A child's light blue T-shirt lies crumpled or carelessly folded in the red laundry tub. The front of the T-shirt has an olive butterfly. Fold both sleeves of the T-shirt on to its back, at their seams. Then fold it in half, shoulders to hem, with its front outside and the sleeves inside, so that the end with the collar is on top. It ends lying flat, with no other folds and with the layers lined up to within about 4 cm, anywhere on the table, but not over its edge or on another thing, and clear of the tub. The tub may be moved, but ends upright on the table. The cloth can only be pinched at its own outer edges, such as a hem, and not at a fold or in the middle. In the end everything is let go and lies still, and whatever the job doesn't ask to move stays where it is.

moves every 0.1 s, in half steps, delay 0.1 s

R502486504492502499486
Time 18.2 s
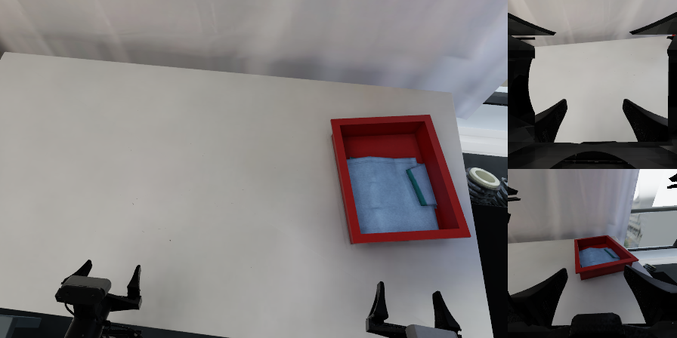C564 R575678270519520596598499481100 L422693284505549587599508490100

R505474507484502498486
R511450521471502495465
R516434532463504494471
R522432554457502493464
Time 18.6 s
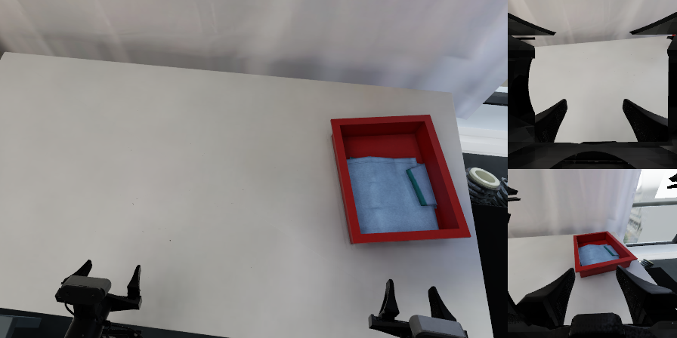C564 R575673272519531593598497481066 L422693284505549587599508490100

R530440569453500495477
R536454586453496497490
R538462596454492501500
R543480610456490505500
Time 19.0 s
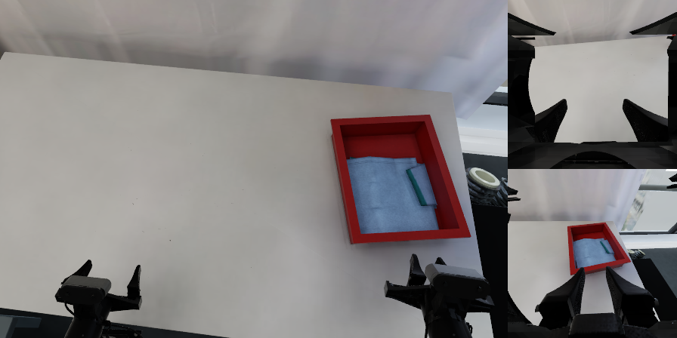C564 R580664284520554582598490483037 L422693284505549587599508490100

R552494617456490505500
R560520620457488509500
R564536619459486511500
R570560617461484515500
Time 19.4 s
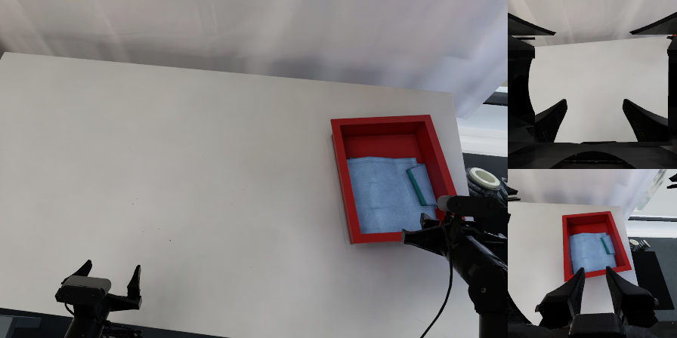C564 R589665304513575565599491491037 L422693284505549587599508490100

R572572612464482516500
R572590602468482518500
R573600592472482519500
R567606575476482521500
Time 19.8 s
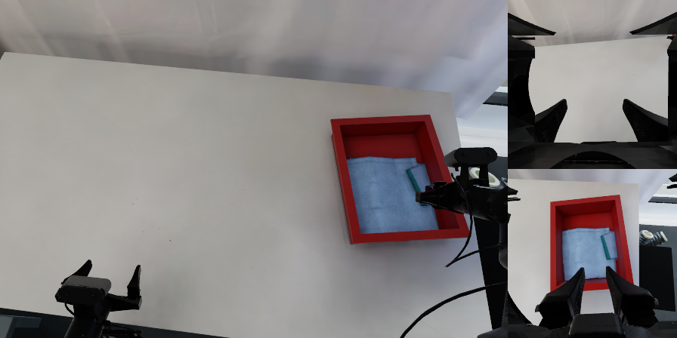C564 R601678323500587549600500501037 L422693284505549587599508490100

R562608563480482520500
R547588543486486518500
R534568528490488515500
R518534514495494509500
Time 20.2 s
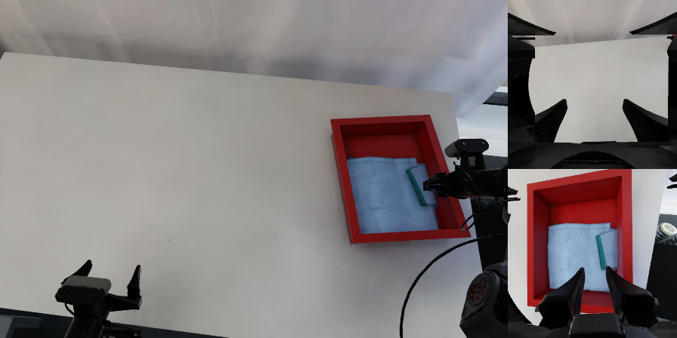C564 R611697333486592538599511509037 L422693284505549587599508490100

R507510505498496504500
R502498502
R502494502
R502494502
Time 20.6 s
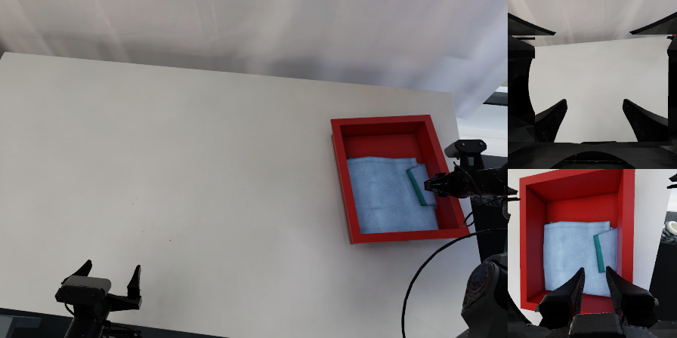C564 R613700334483592536599514510037 L422693284505549587599508490100

R502496502
hold
hold
hold
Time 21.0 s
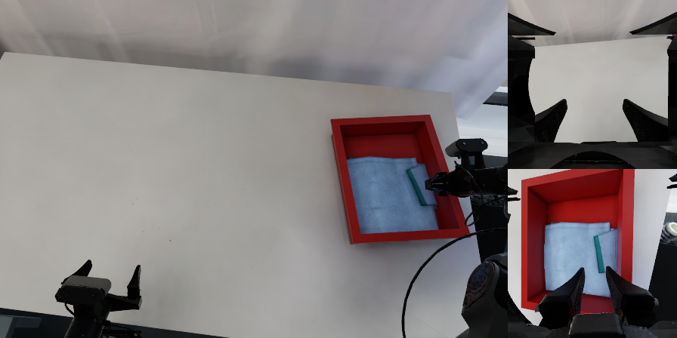C564 R613699334483592536598514511037 L422693284505549587599508490100

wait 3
R501520506496496498500
R501538512492494497500
R500568516485490494500
R500590516481486490500
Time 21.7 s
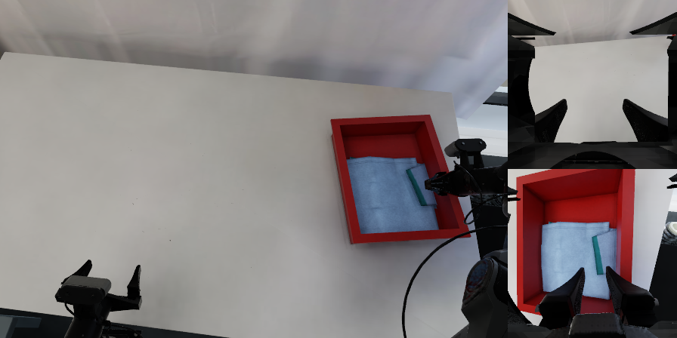C564 R614703335483592534598514512037 L422693284505549587599508490100

R495586511481486492500
R496574504485488492500
R498554502489492495500
R500540502494494497500
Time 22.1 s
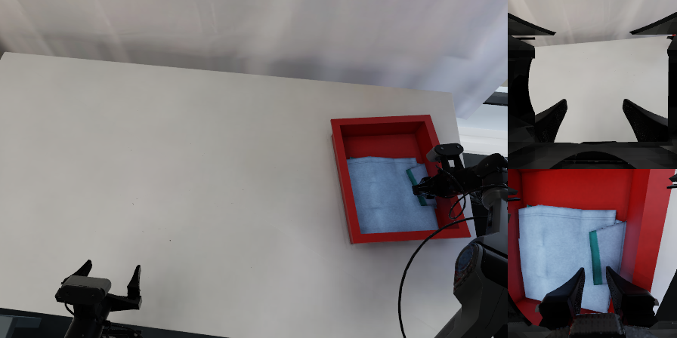C564 R613717336483596523598513517037 L422693284505549587599508490100

R502522502496496498464
R502514502498496498464
R504508500498498496480
R504502500500498496489
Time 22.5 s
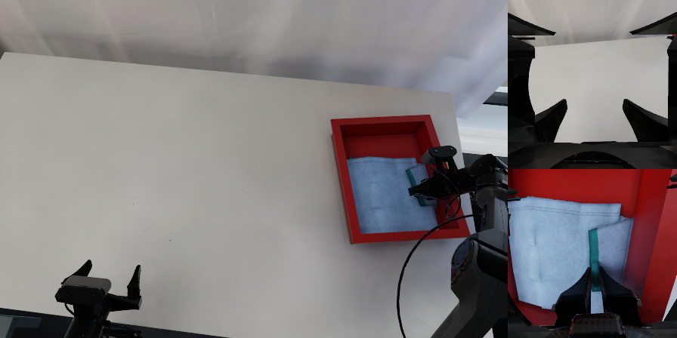C564 R612721337482596521597514519012 L422693284505549587599508490100

R504500500500500496489
R504500500500500496489
hold
hold
hold
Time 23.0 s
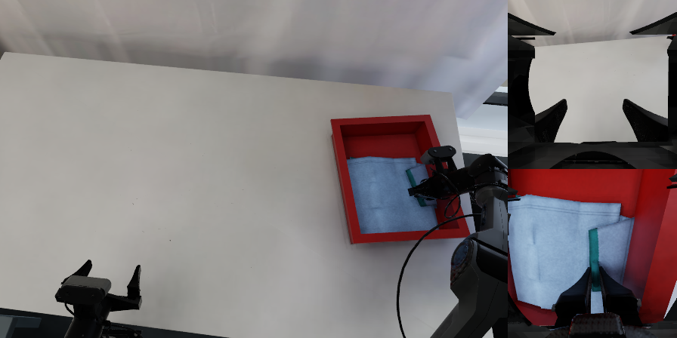C564 R612721337482596520597514520012 L422693284505549587599508490100

hold
hold
R506474503503502492490
R513448507504502483490
R517404508508502467490
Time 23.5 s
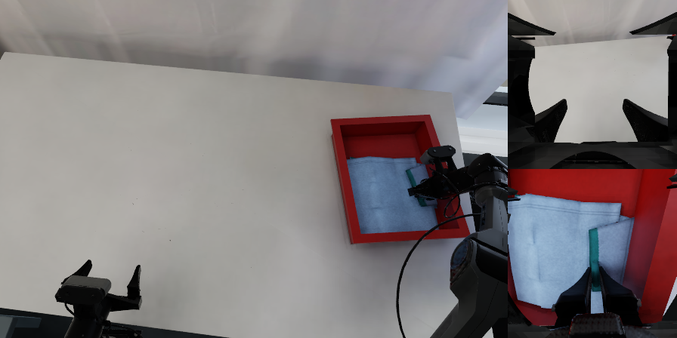C564 R612720337484597520597512520012 L422693284505549587599508490100

R523370509511504456490
R515346504517506456490
R506340497522506461490
R468352486523504477490
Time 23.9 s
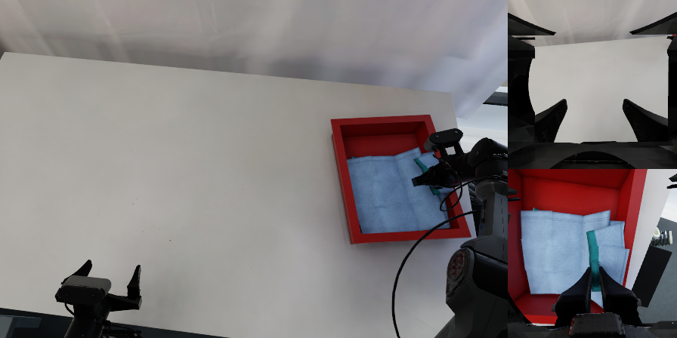C564 R613700338505597526598490519012 L422693284505549587599508490100

R425368481523500489490
R386400475518498502490
R366422470515498508490
R353446465510498513490
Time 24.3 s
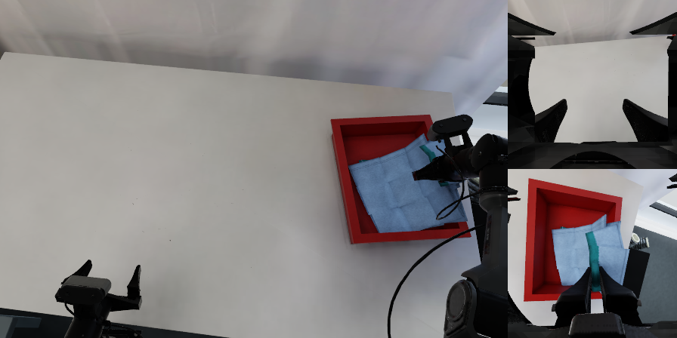C564 R602678334512592536597480517012 L422693284505549587599508490100

R347460464508498515490
R347474464504498518490
R351482463502498520490
R377488468502498516490
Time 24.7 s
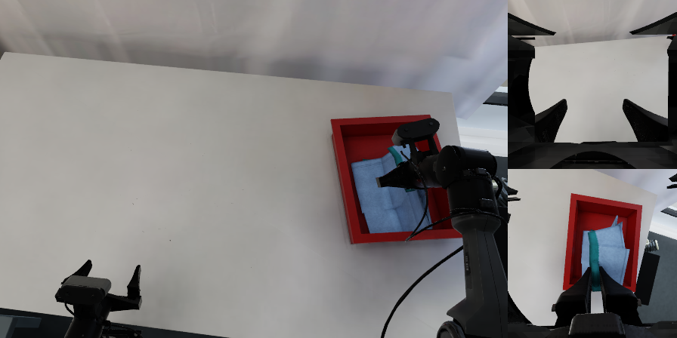C564 R578672328506592539597486518012 L422693284505549587599508490100

R402494473500498514490
R442496485501500508490
R471498493
R488498497
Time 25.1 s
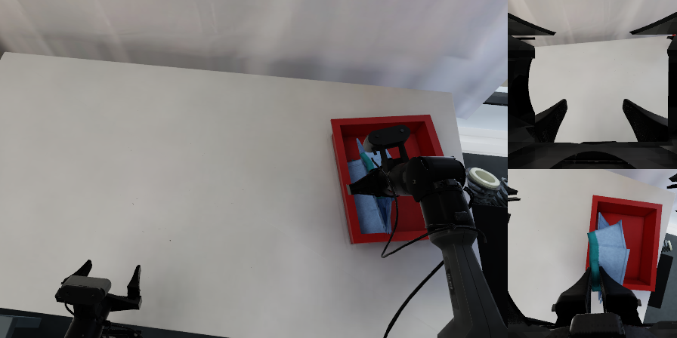C564 R564670324501592539598491519012 L422693284505549587599508490100

R492498501
R492498501
R492498501
R494498501
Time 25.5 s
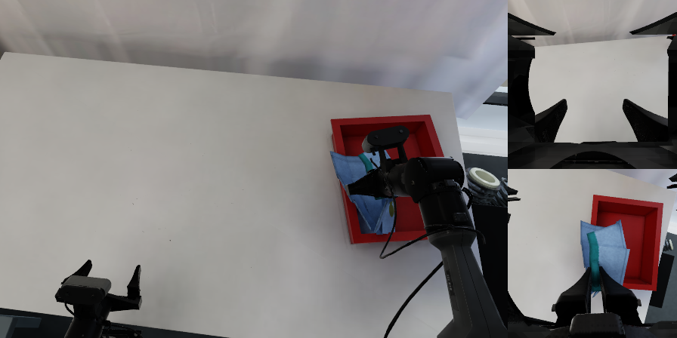C564 R563670323501592539598491518012 L422693284505549587599508490100

R494498503
R496498502
hold
hold
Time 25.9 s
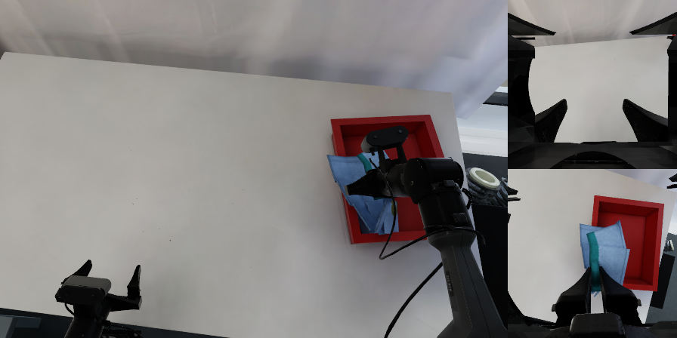C564 R563670323500592539598492518012 L422693284505549587599508490100

hold
hold
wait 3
R504474502506508499490 L504490500496502500486
R508448503514516498490 L510478499492504501486
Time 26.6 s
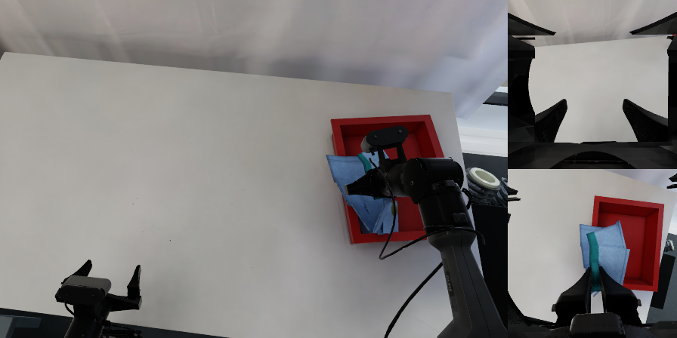C564 R563670324500592540598492518012 L422693284505549587599508490097

R515400504530530495490 L520460500488508499468
R521364504541540491490 L530446500484512498474
R516340502550548500490 L537438504483516496476
R514330502555550510490 L541436507485518496487
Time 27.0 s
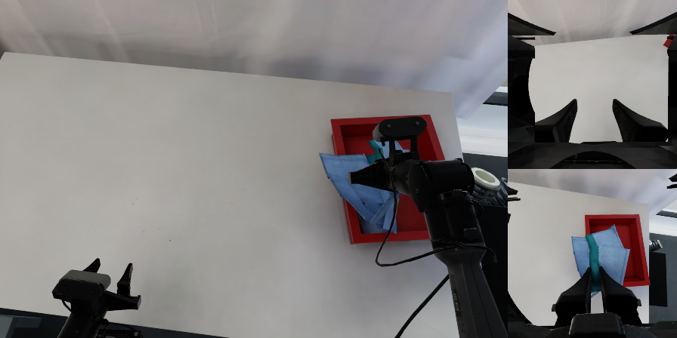C564 R564654325509584554599489500012 L425686284508554584599508485059

R506336501563548521490 L539440509487518495494
R504342502568546528490 L541446509490520497500
R498346502572542530490 L542446511492520497500
R494344503574542532490 L542446513493522495500
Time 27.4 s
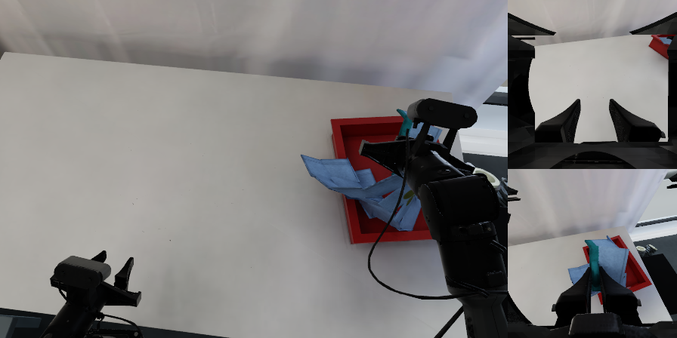C564 R564628325519563575596506471012 L430676286516559579597506476051

R482338502571530540490 L540446513495522495500
R474330501568520548490 L538446514495522495500
R458328499564510551490 L536446516497524494500
R445332498562506551490 L534446518497524494500
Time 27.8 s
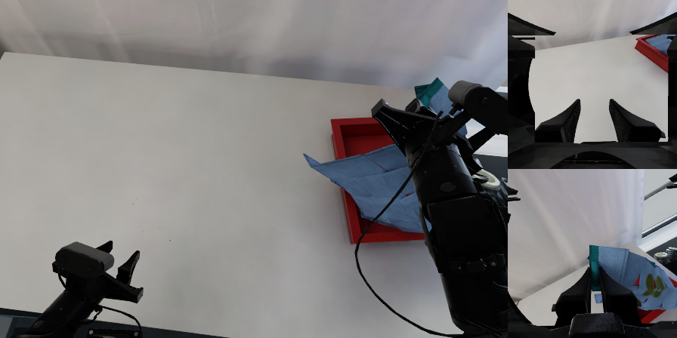C564 R560602326521536591584541464012 L436668288525561575594504466051

R430364502560504549490 L538444518501526494500
R420394505558504548490 L538444518503526494500
R426438507542504535490 L537440520505526495500
R436466505529504521490 L537436522505528495500
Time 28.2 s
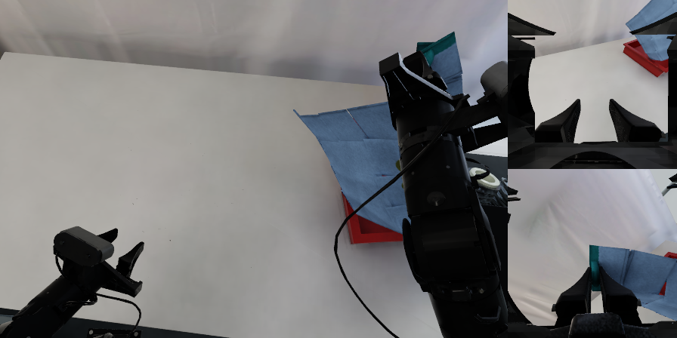C564 R548580324517510598565573482012 L441659291535560572589503455051

R442490503515504508490 L537428526507530495500
R444500501508504501490 L538422528509532493500
R452508500504506498490 L533428526509530493500
R460512499502508496490 L529436523511528495500
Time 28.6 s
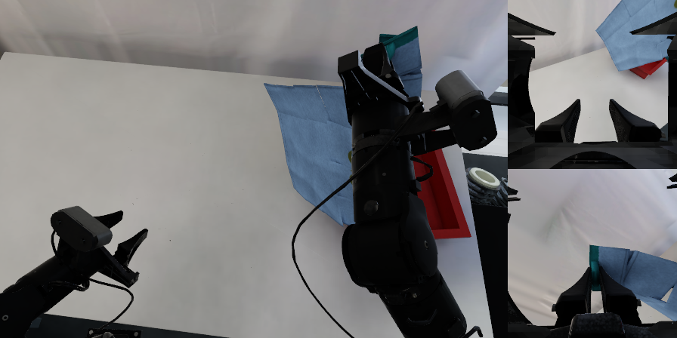C564 R536578324515501599559580490012 L446647296546556569581504442051

R480510500500508496490 L520460514507520495500
R496504502500508496490 L513478507504512498500
R506500503502506496490 L508490501500506496500
R508498503502506496490 L506494501
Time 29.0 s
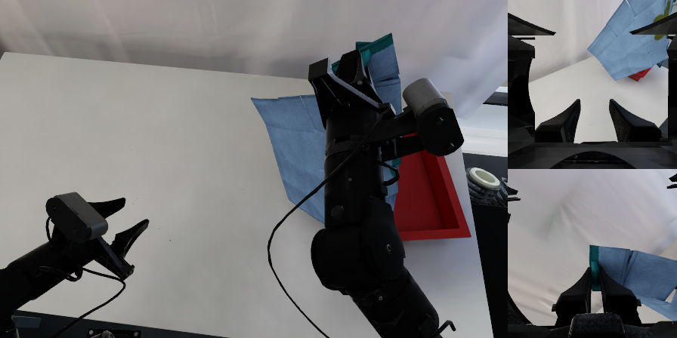C564 R531579324516502599559580489012 L448641298553553566576506435051

R508498503502506496490 L506496501
R506500503499506494490 L506496501
R506500503500504496490 L504496502
R504502502 L502496502
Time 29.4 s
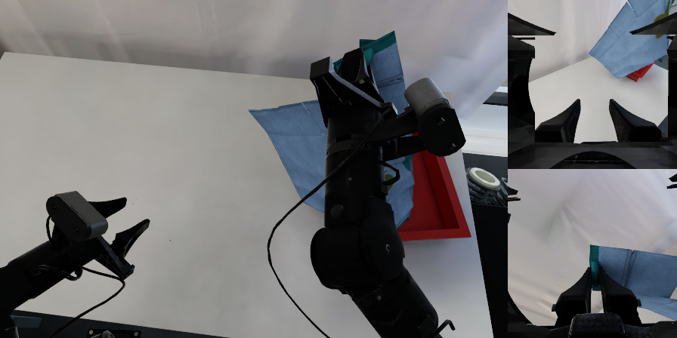C564 R532579324517501599560579489012 L449641298554553566575505434051

hold
hold
hold
hold
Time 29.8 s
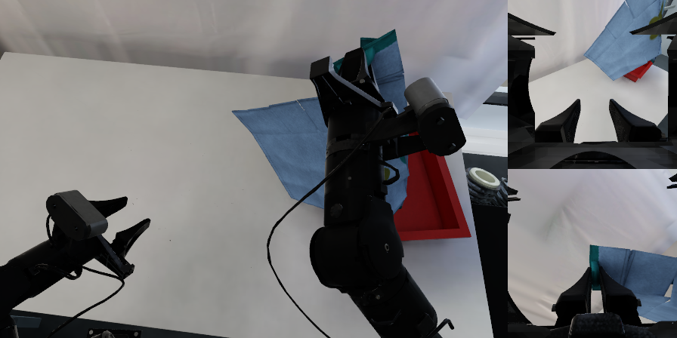C564 R532579324518501598560579489012 L449641298555552565575504434051

hold
hold
hold
hold
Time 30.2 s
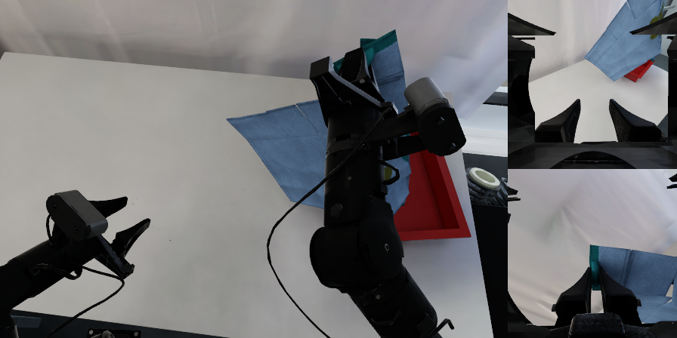C564 R532579324518501598560579489012 L449641298555552565575504434051

hold
hold
hold
hold
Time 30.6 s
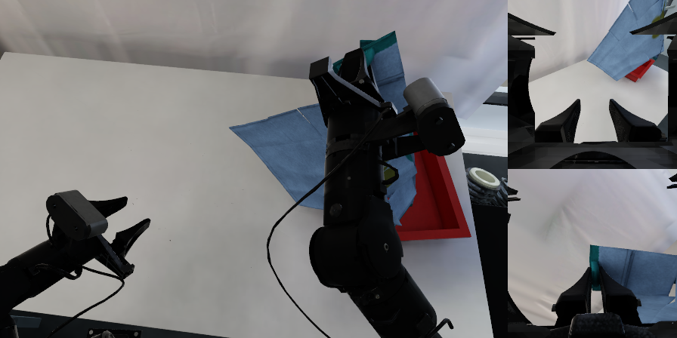C564 R532579324518501598561579488012 L449641298555552565575504434051

hold
hold
hold
hold
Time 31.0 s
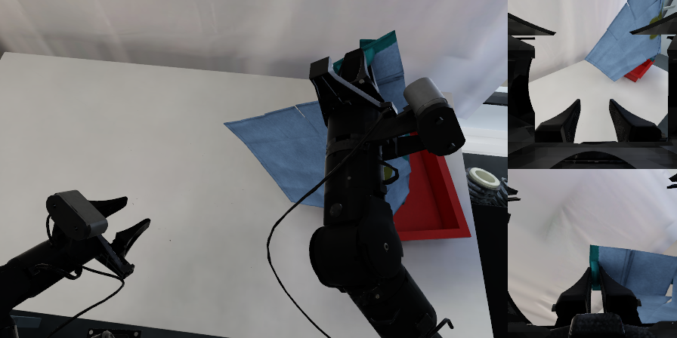C564 R532579324518501598561579488012 L449641298555552565575504434051

hold
hold
hold
hold
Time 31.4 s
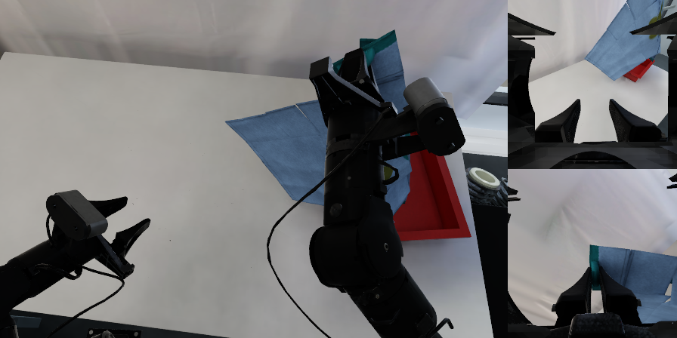C564 R532579324518501598561579488012 L449641298555552565575504434051

hold
hold
hold
hold
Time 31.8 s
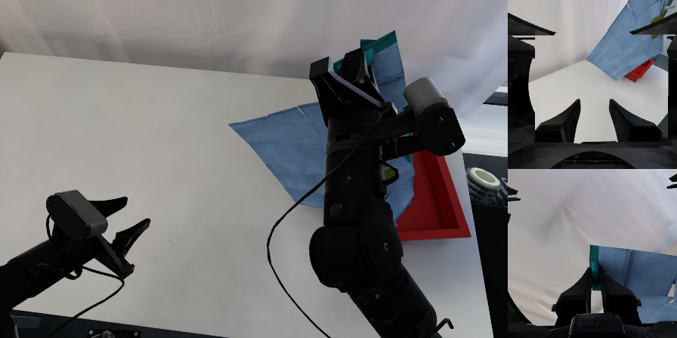C564 R532579324518501598561579488012 L449641298555552565575504434051

hold
hold
hold
hold
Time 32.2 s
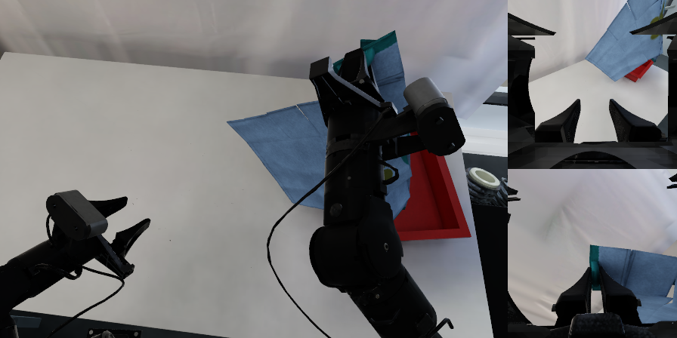C564 R532579324518501598561579488012 L449641298555552565575504434051

hold
hold
hold
hold
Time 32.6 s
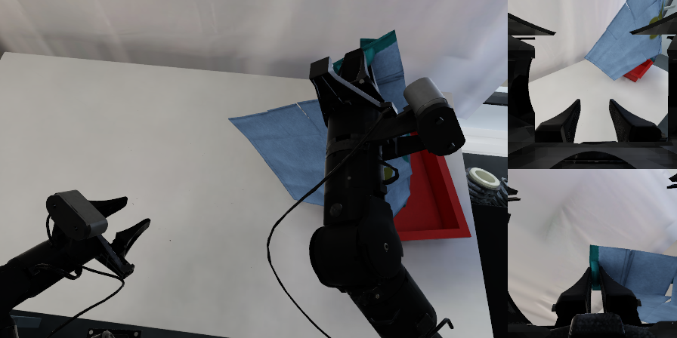C564 R532579324518501598561579488012 L449641298555552565575504434051

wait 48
L510502531504510504500
L517502562507520507500
L530500599513530511500
L536500621517536510500
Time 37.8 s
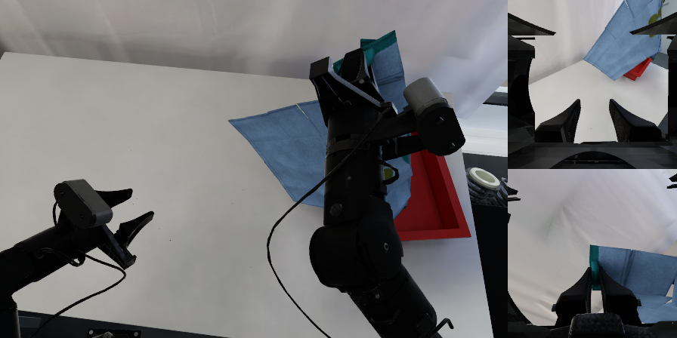C564 R532579324518501598561579488012 L451641304559553561569506428051

L552502635522546514500
L565506641524552515500
L581512640526560517500
L592514634528564517500
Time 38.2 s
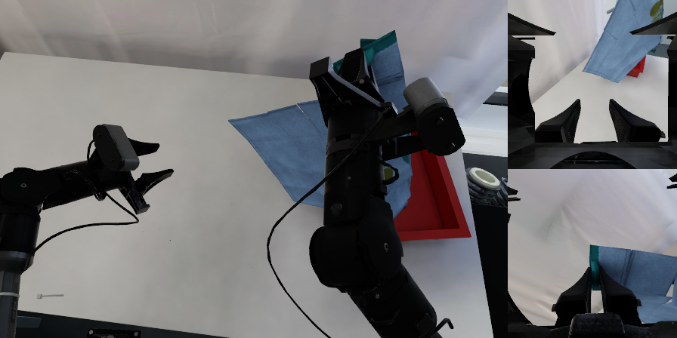C564 R532579324518501598561579488012 L459644328570554548547517413051

L604520613528568517500
L611528592524572519500
L610530564524562517500
L604534542522550516500
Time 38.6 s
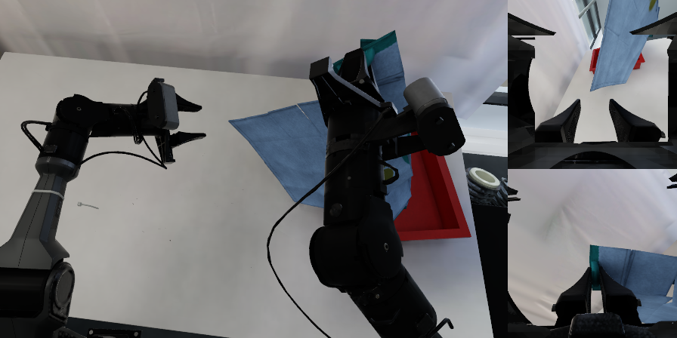C564 R532579324518501598561579488012 L476648349579555528510534406051

L591542521513532511500
L582546513503520508500
L569544504498510504500
L559540501
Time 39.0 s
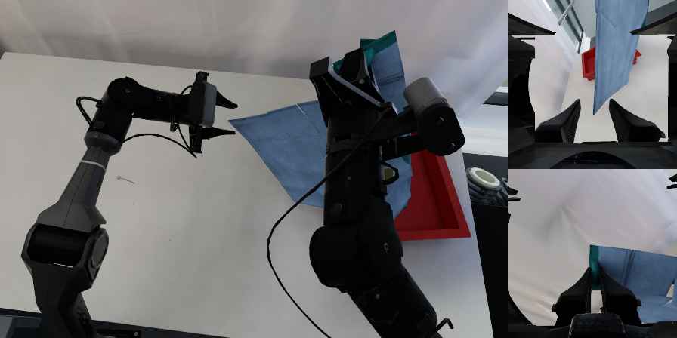C564 R532579324518501598561579488012 L492655354581557516490539408051

L536522502500500502460
L518508502502498502460
L508502499502498502464
L502498500502498502483
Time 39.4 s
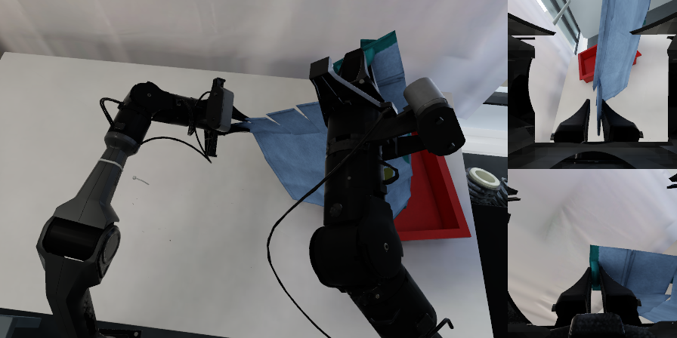C564 R532579324518501598561579488012 L498660354581558514489538408015

L502498498502500502488
L502498498500500502488
L502498498500500502488
hold
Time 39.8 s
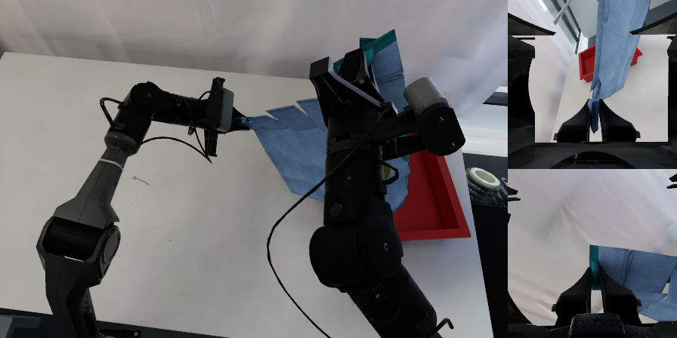C564 R532579324518501598561579488012 L498660354580558515489539408012

L502496498
L502496498
L502496500
L500496500
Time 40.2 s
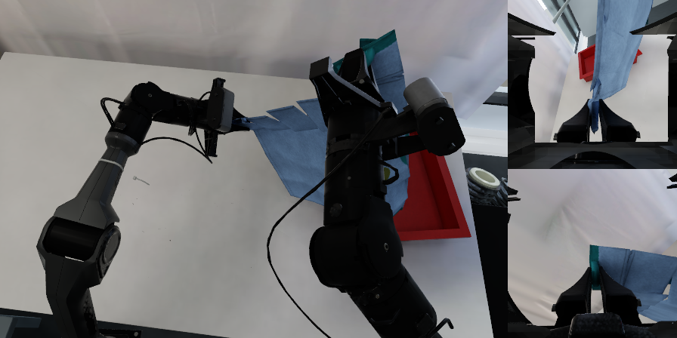C564 R532579324518501598561579488012 L498660354580558515489538408012

L500496500
hold
hold
hold
hold
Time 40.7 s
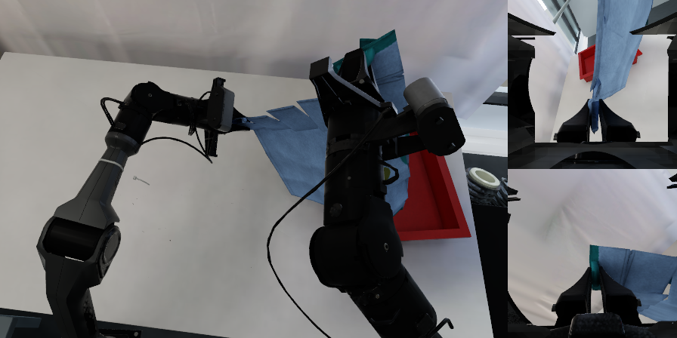C564 R532579324518501598561579488012 L498660354580558515489538408012

hold
hold
hold
hold
R500508502498508504490 L479482496511490507490
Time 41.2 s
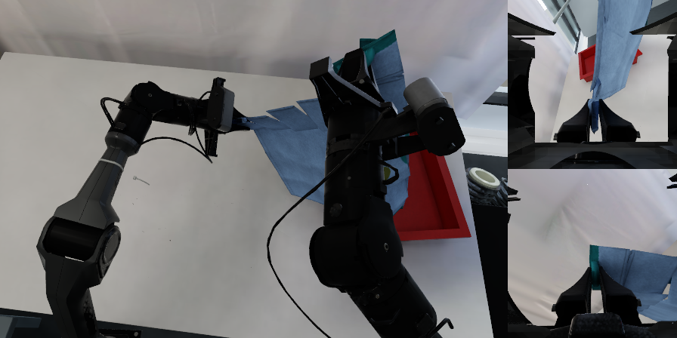C564 R532579324518501598561579488012 L498660354580558515489539408012

R500518502499516508490 L459466495520482514490
R498532502498524514490 L427438495535468526490
R496542504498526516490 L405418493546458533490
R495548507493518511490 L392404491555450538490
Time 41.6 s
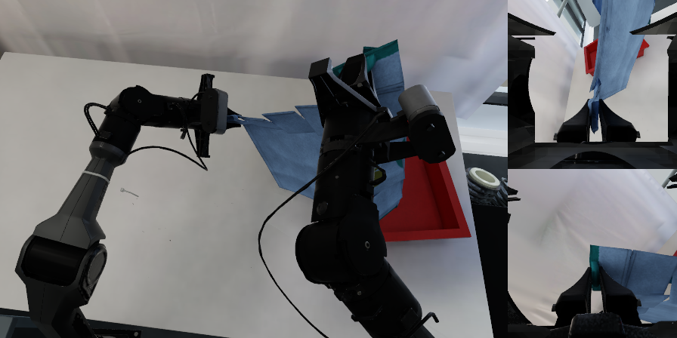C564 R533583324527503596556581482012 L491652352572562531494550414012

R493552507488508503490 L388396489557448542490
R491554509484500502490 L398394488557450542490
R489558509482498502490 L406392485557452542490
R483570512471490528490 L418392484554464548490
